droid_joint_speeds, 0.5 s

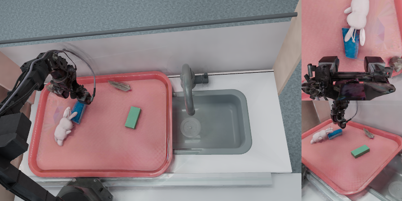R joints 9 16 17 3 63 24, 301 59 63, -14 5 -99, 30 95 1, 45. Camera 2 -301 711, 39 19 -90, 3 -98 -20

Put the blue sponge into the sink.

[-0.01, 0.01, -0.01, 0.01, 0.00, 0.00, 0.00]
